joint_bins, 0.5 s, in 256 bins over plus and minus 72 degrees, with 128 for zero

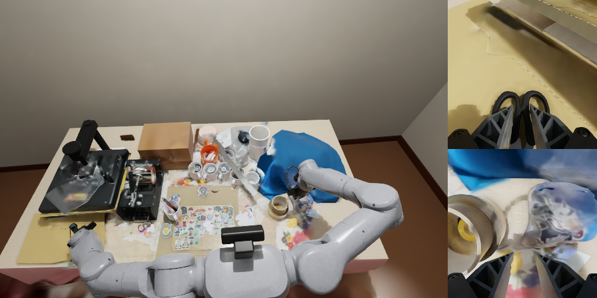R joints 24 -29 -56 -96 126 52 -21, 379 -341 112, 0 0 -100, 17 -99 0, 21. L joints 71 -21 -38 -35 -105 10 3, 334 786 32, 46 55 -70, 76 -66 -2, 17. Camera -125 46 1214, 62 -2 -79, -8 -100 -3

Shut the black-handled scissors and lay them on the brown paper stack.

128 128 128 128 128 128 128 67 128 126 128 130 130 127 127 98
